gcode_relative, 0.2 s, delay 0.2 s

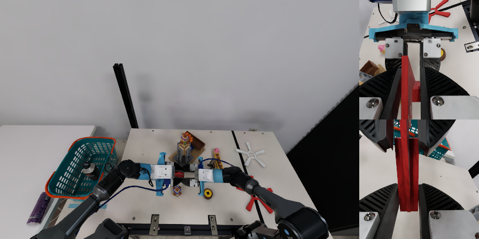R 215 8 167, 16 92 -36, 93 -1 37, 23. L 190 19 230, 20 -80 -56, -93 2 -37, 22. Camera -87 36 853, 70 -2 -71, 1 -100 3

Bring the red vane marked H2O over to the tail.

T1 G91 G1 X0.0 Y0.0 Z0.0 A0.0 B0.0 C0.0 S0.0
T2 G91 G1 X0.0 Y0.0 Z0.0 A0.0 B0.0 C0.0 S20.6
